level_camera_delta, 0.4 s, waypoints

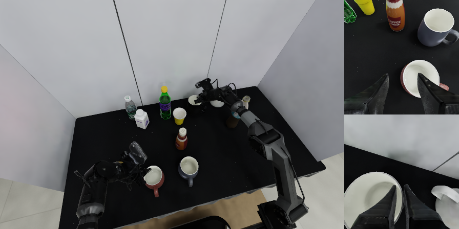R 162 664 576, -33 78 54, 85 -1 53, 11. L -111 617 171, 45 82 35, 61 1 -79, 46. Camera 758, 0 82 57, 100 0 0

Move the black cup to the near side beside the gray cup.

R495467504507501505489 L500500500500500500501
